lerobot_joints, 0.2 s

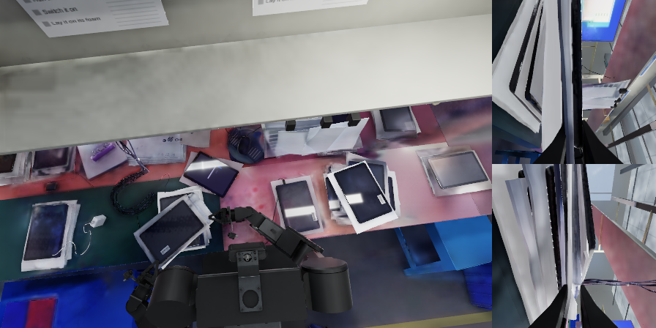R joints -12 6 52 -70 76 -18 -44, 283 154 80, -2 100 2, -1 -2 100, 12. L joints -40 -10 38 81 127 -32 -76, 108 389 92, 88 -47 1, -1 2 100, 12. Camera 65 -3 1262, 37 -2 -93, -8 -100 -1
{"right_j1.pos": -12.4, "right_j2.pos": 5.9, "right_j3.pos": 52.2, "right_j4.pos": -69.6, "right_j5.pos": 75.7, "right_j6.pos": -17.8, "right_j7.pos": -44.5, "right_grip.pos": 12, "left_j1.pos": -39.8, "left_j2.pos": -9.8, "left_j3.pos": 38.2, "left_j4.pos": 80.9, "left_j5.pos": 127.4, "left_j6.pos": -32.1, "left_j7.pos": -76.0, "left_grip.pos": 12}

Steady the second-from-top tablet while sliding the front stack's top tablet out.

{"right_j1.pos": -12.2, "right_j2.pos": 6.2, "right_j3.pos": 52.2, "right_j4.pos": -69.8, "right_j5.pos": 75.5, "right_j6.pos": -17.6, "right_j7.pos": -44.6, "right_grip.pos": 0, "left_j1.pos": -39.1, "left_j2.pos": -14.1, "left_j3.pos": 41.4, "left_j4.pos": 75.8, "left_j5.pos": 130.7, "left_j6.pos": -31.7, "left_j7.pos": -77.2, "left_grip.pos": 0}
